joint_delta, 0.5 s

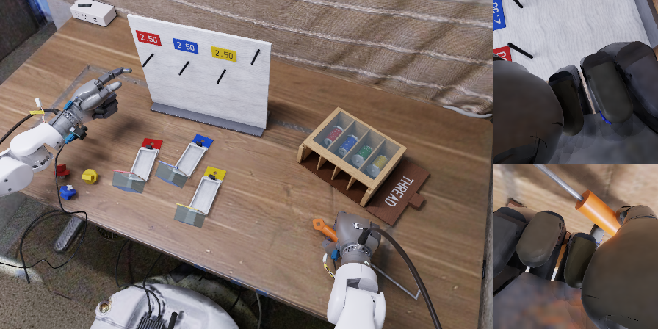R joints -80 -45 13 -103 -38 1 19, 493 -397 41, 23 30 -93, -92 38 -10, 18, tips -12 -154 232, -9 -176 232, 4 -138 136, 28 -137 128, 37 -151 114. L joints 46 30 22 -73 -40 -16 -4, 664 208 173, 40 -90 16, 84 29 -47, 95, tips -67 117 222, -70 226 219, -24 140 125, -1 144 121, 16 150 113. Camera 84 -330 901, 52 18 -84, 33 -94 0

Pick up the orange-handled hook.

R625390405688518796410482i500500500
